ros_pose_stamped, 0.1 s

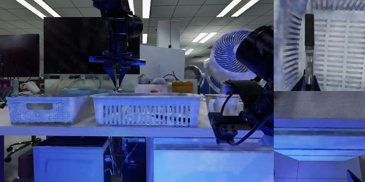R 285 -222 -9, 71 -1 -70, -2 -100 0, 86. L 461 55 116, 38 7 -92, 0 -100 -7, 9. Camera -31 -9 103, 100 1 -2, 1 -100 0
right_pose: {position: {x: 0.2848, y: -0.2225, z: -0.0090}, orientation: {x: 0.922, y: -0.011, z: 0.387, w: 0.003}}
right_gripper: {position: 0.0864}
left_pose: {position: {x: 0.4610, y: 0.0548, z: 0.1163}, orientation: {x: -0.980, y: 0.010, z: -0.195, w: 0.035}}
left_gripper: {position: 0.0090}

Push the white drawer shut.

right_pose: {position: {x: 0.2848, y: -0.2223, z: -0.0089}, orientation: {x: 0.922, y: -0.011, z: 0.386, w: 0.004}}
right_gripper: {position: 0.0878}
left_pose: {position: {x: 0.4727, y: 0.0921, z: 0.1184}, orientation: {x: -0.983, y: 0.011, z: -0.178, w: 0.035}}
left_gripper: {position: 0.0000}
